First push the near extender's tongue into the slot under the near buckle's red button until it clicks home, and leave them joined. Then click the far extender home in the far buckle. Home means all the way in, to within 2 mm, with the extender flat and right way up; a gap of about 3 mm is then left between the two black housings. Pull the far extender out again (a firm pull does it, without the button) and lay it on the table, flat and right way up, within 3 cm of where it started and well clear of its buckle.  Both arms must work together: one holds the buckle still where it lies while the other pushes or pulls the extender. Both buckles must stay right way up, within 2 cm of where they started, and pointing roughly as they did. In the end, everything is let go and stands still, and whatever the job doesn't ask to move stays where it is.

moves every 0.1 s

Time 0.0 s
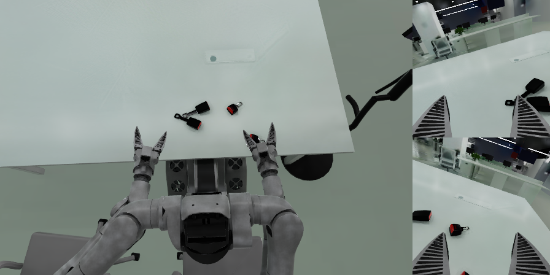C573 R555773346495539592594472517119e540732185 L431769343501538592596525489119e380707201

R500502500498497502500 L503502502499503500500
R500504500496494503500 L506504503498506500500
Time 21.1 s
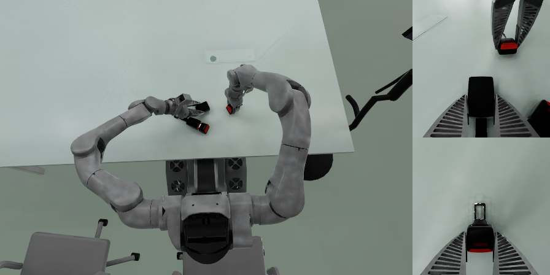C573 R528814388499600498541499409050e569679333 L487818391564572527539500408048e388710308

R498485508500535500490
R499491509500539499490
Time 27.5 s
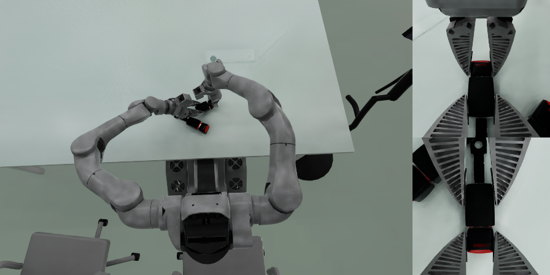C573 R505817397501600501463499593049e553703335 L487818391564572527539500408048e388710308

R508500503
R514499505
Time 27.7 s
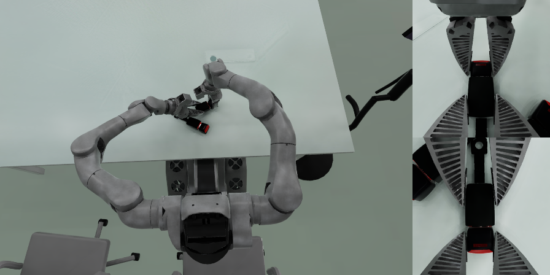C573 R505817397499600501462499593049e554703335 L488818391564572527539500408048e388710308

R520499508
R525499510
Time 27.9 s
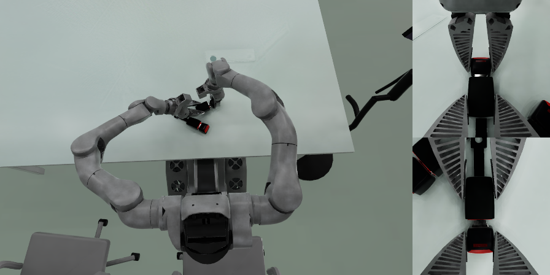C573 R507817398499600501463499593049e555703335 L488818391564572527539500408048e388710308

R525498510
R522498509
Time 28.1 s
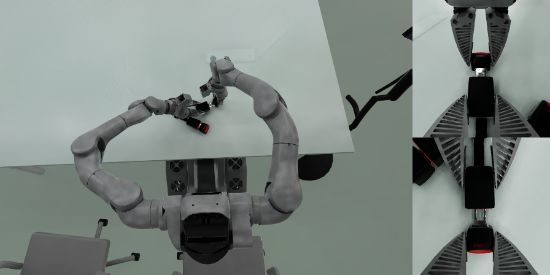C573 R511817400499600501463499593049e557703335 L488818391564572527539500408048e388710308

R518497508
R512498505
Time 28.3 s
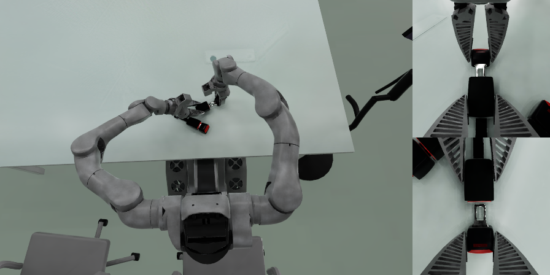C573 R514817401499600501463499593049e559703335 L488818391564572527539500408048e388710308

R507499503
R505499502
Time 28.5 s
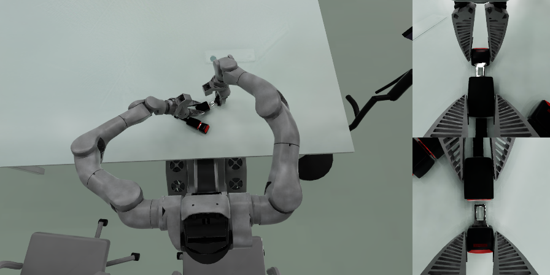C573 R515817401499600501463499593049e559703335 L488818391564572527539500408048e388710308

R505500502
R505500501
R505500501
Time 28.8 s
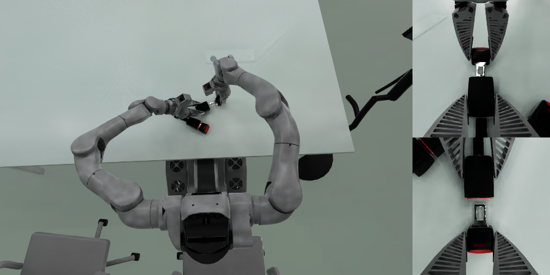C573 R515817401499600501463499593049e559703335 L488818391564572527539500408048e388710308

R503499501
hold
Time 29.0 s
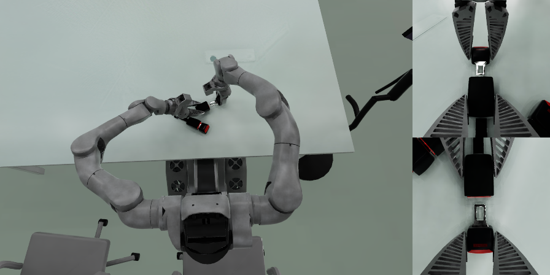C573 R516816402500600501463499593049e559703335 L488818391564572527539500408048e388710308

hold
hold
hold
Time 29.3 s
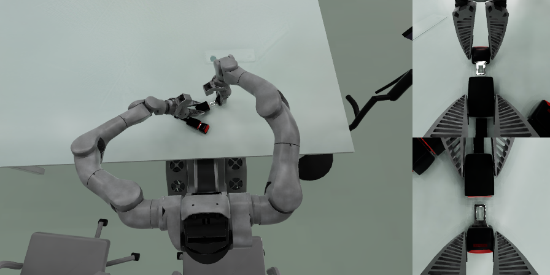C573 R516816402500600501463499593049e559702335 L488818391564572527539500408048e388710308

R503497499 L500500500500500500529
R506494497 L500500500500500500529
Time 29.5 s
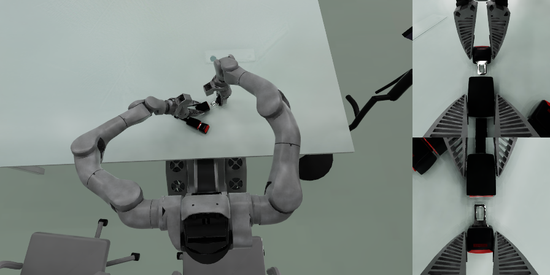C573 R517816401500600501462499592049e561701335 L488818391564572527539500408060e388710308

R514490494 L500500500500500500526
R520487492 L500500500500500500505
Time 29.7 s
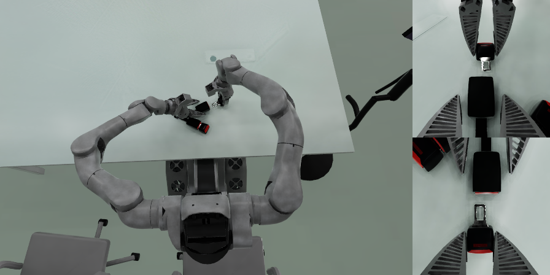C573 R520814399500600501461499592049e564698334 L488818391564572527539500408074e388710308

R526488489
R529490487
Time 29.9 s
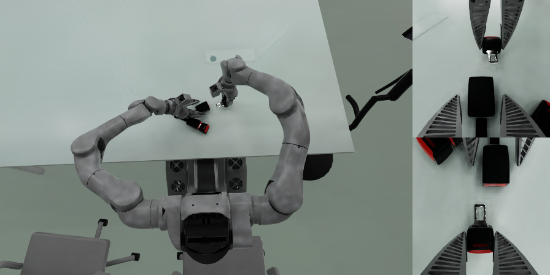C573 R525812397500600501461499592049e570694333 L488818391564572527539500408074e388710308

R529499487 L500495500
R528506489 L500490500
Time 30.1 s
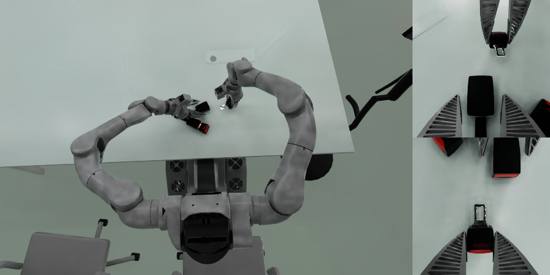C573 R531813394500600501462499592049e576692332 L487818390564572527539500408074e388709308

R522510491 L500481500
R515511493 L500473501
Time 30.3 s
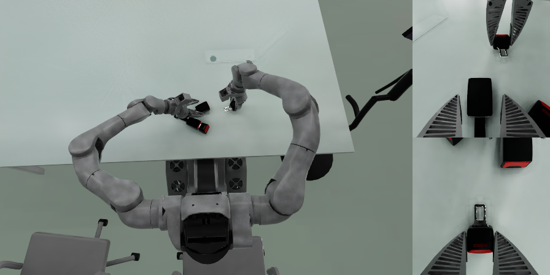C573 R536815392500600501462499593049e579692331 L487814390564572527539500408074e387707307

R508509496 L495468500
R503507498 L491467497
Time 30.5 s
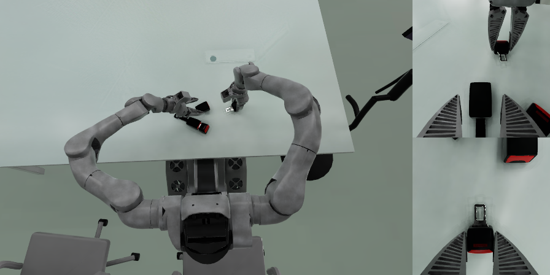C573 R537816392500600501463499593049e580692330 L486808390564572527539500408074e384704306

R500505499 L487470496
R500505499 L486473496
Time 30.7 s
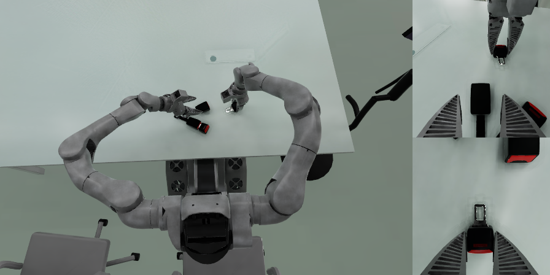C573 R537816392500600501462499593049e580692330 L484804389564572527539500408074e382702304

R500503500 L489480497
R500502500 L494486498
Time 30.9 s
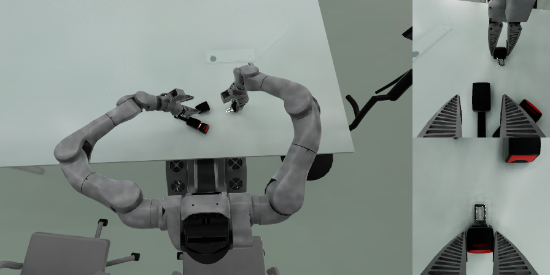C573 R537817392500600501462499593049e580693330 L481800388564572527539500408074e380699301

L498492498
L501495499e498503497
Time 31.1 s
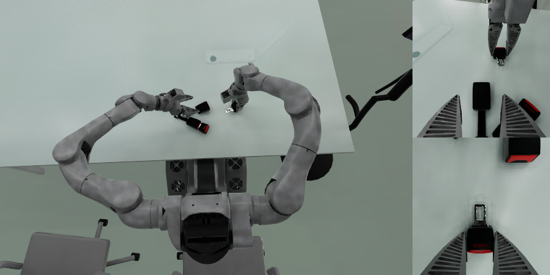C573 R537817392500600501462499593049e580693330 L480799388563572527539501408074e380699300

L502497500e499504498
L501503496
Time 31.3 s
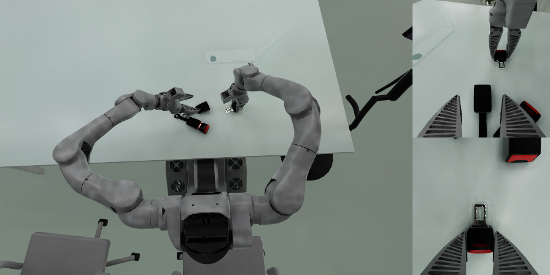C573 R537817392500600501462499593049e580693330 L480797389564572528539501408074e380699300

L500502497
hold
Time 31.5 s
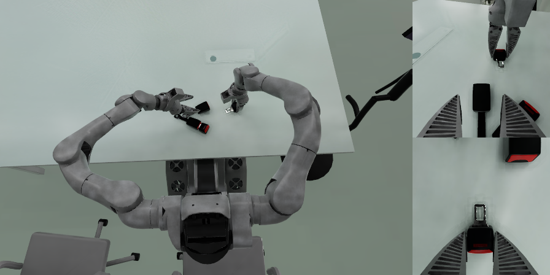C573 R537817392500600501462499593049e580693330 L480798388564572527539500408074e380700300

hold
hold
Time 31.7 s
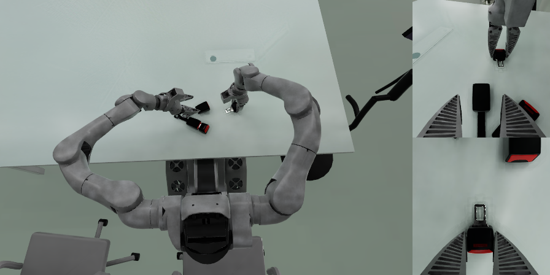C573 R537817392500600501462499593049e580693330 L480798388564572527539500408074e380700300

R500500500500500500528
R500500500500500500528
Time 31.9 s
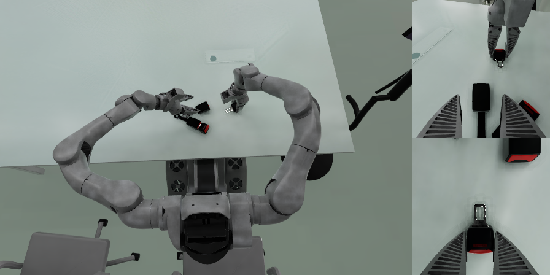C573 R537817392500600501462499593061e580693330 L481798388564572527539500408074e380700300

R500500500500500500526
R500500500500500500505
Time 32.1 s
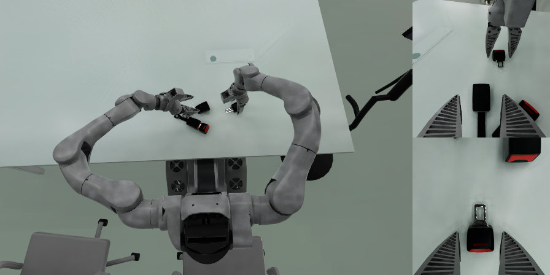C573 R537817392500600501462499593075e580693330 L481798388564572527539500408074e380700300

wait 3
R500495500
R500490500
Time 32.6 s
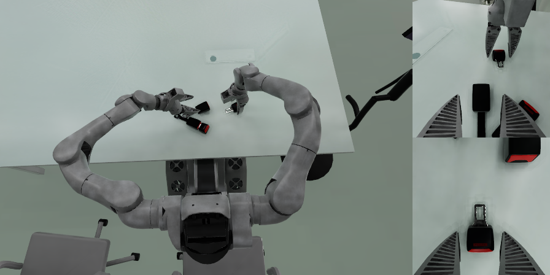C573 R537817392500600501462499593076e580692330 L481798388564572527539500408074e380700300

R500478500
R500468499
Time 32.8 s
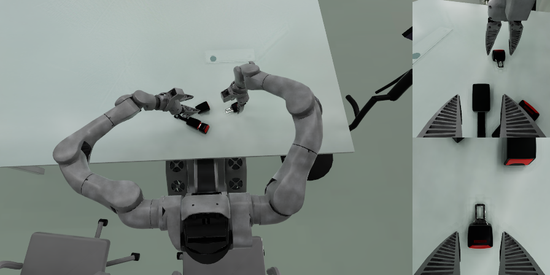C573 R537812392500600501462499592076e581690330 L481798388564572527539500408074e380700300

R500463500
R500462501
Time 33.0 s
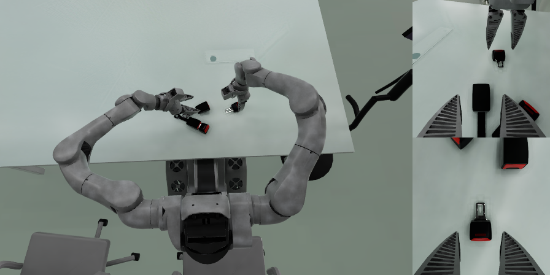C573 R537805392500600501462499592076e582686329 L481798388564572527539500408074e380700300

R499471501
R499480500
